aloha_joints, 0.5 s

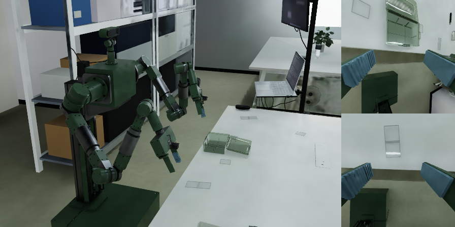R joints 144 -63 -93 -106 35 131 12, 581 -413 96, 43 1 -90, 3 -100 0, 86. L joints -130 -103 126 -122 -22 124 -66, 567 96 151, 38 -43 -82, 2 -88 47, 86. Torso joints 571. Base. Camera 1003 -1699 822, -30 89 -34, 95 32 0
[-2.267, -1.802, 2.197, -2.135, -0.385, 2.167, -1.143, 1.00, 2.512, -1.107, -1.623, -1.856, 0.606, 2.292, 0.214, 1.00, 0.571, 0.000, 0.000, 0.000]

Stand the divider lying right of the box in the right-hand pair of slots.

[-2.267, -1.802, 2.197, -2.135, -0.385, 2.167, -1.143, 1.00, 2.512, -1.108, -1.623, -1.857, 0.606, 2.292, 0.214, 1.00, 0.571, 0.025, 0.001, 0.002]
